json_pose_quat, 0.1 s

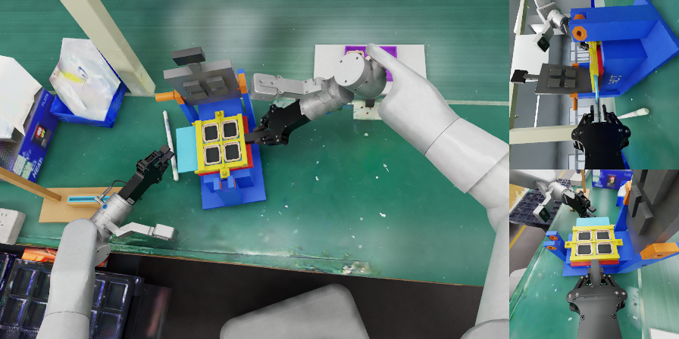R 513 -102 110, 15 75 -64, 98 -20 0, 20. L 553 116 96, 57 -82 0, 0 0 -100, 20. Camera 142 -60 857, 37 0 -93, -31 -94 -12
{"right": {"position": [0.513, -0.102, 0.110], "rotation": [0.268, -0.700, -0.574, -0.330], "gripper": 0.020}, "left": {"position": [0.553, 0.116, 0.096], "rotation": [0.210, -0.210, 0.677, -0.674], "gripper": 0.020}}

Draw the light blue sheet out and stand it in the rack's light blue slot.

{"right": {"gripper": 0.007}, "left": {"position": [0.551, 0.103, 0.096], "rotation": [0.208, -0.210, 0.674, -0.677], "gripper": 0.016}}
